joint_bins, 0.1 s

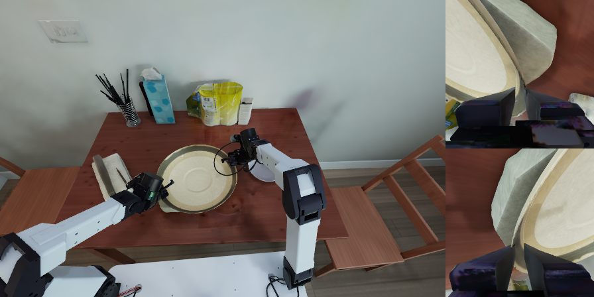R joints 12 115 85 -32 -21 3, 450 -124 93, 34 47 -81, -34 87 36, 10. L joints -34 81 46 -21 -17 -59, 316 162 97, 60 -4 -80, -41 84 -35, 10. Camera -71 -67 831, 63 -3 -77, -5 -100 0

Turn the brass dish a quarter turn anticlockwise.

128 141 149 114 122 116 0 117 131 132 117 116 106 0
